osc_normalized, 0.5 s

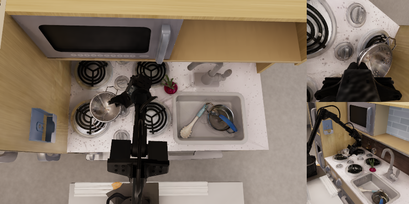R 322 52 141, -16 44 -88, -35 81 47, 7. Camera 149 2 917, 22 -7 -97, -1 -100 7

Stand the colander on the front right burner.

[-0.058, -0.377, -0.011, 0.005, -0.002, 0.090, 1.00]
